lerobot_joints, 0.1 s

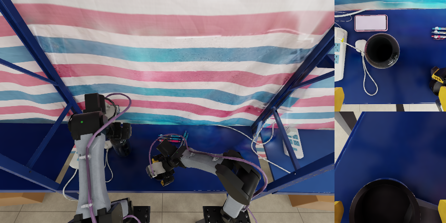R joints 50 102 58 -26 -23 -64, 189 92 41, -10 48 -87, 89 43 14, 93. L joints 12 77 97 -84 5 12, 270 275 310, 45 0 -89, -1 -100 -1, 93. Camera -71 71 876, 62 -2 -78, 0 -100 3
{"right_j1.pos": 50.2, "right_j2.pos": 102.1, "right_j3.pos": 57.7, "right_j4.pos": -26.1, "right_j5.pos": -22.6, "right_j6.pos": -63.7, "right_grip.pos": 100, "left_j1.pos": 12.4, "left_j2.pos": 76.7, "left_j3.pos": 96.8, "left_j4.pos": -83.8, "left_j5.pos": 5.3, "left_j6.pos": 11.7, "left_grip.pos": 100}

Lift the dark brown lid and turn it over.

{"right_j1.pos": 50.1, "right_j2.pos": 102.2, "right_j3.pos": 56.1, "right_j4.pos": -25.4, "right_j5.pos": -20.6, "right_j6.pos": -62.1, "right_grip.pos": 100, "left_j1.pos": 12.4, "left_j2.pos": 76.7, "left_j3.pos": 96.8, "left_j4.pos": -83.8, "left_j5.pos": 5.3, "left_j6.pos": 11.7, "left_grip.pos": 100}
